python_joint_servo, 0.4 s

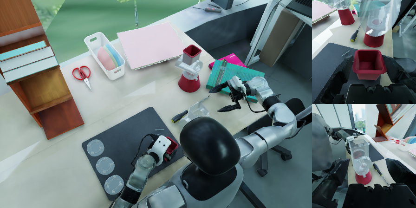R joints 11 -92 0 16 86 -16 90, 218 -236 215, 28 94 -21, 95 -30 -3, 84. L joints -20 46 -32 -45 -35 46 -17, 206 -20 86, 30 -83 -47, -95 -32 -5, 65. Camera -103 229 1017, 45 -28 -85, -52 -85 0
right.servo_j([0.196, -1.598, -0.001, 0.281, 1.498, -0.286, 1.567])
right.gripper.move(0.084)
left.servo_j([-0.342, 0.803, -0.557, -0.785, -0.608, 0.807, -0.300])
left.gripper.move(0.065)

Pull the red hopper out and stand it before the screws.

right.servo_j([0.207, -1.607, -0.021, 0.316, 1.523, -0.281, 1.569])
left.servo_j([-0.304, 0.803, -0.621, -0.713, -0.527, 0.694, -0.328])
left.gripper.move(0.030)
